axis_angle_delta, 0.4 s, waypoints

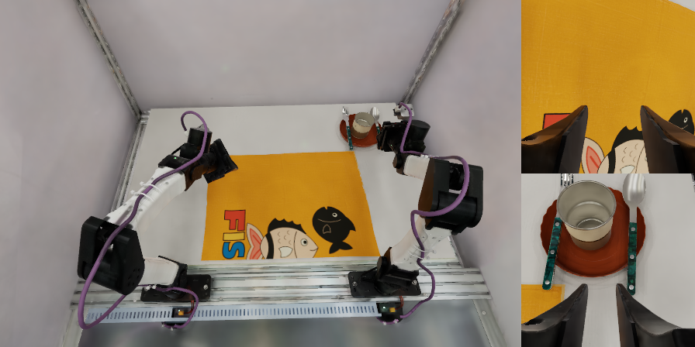R 477 -387 129, 93 2 -36, 2 -100 -1, 27. L 322 154 167, 63 -29 -72, 17 -85 50, 49. Camera -190 50 916, 55 0 -83, -2 -100 -1

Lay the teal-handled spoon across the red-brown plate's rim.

right position: 0.4 -0.4 1.4; rotation: -0.06 -0.97 -0.22 2.0; gripper: 2.8
left position: 0.0 0.0 0.0; rotation: -0.62 0.33 0.71 0.4; gripper: 5.0
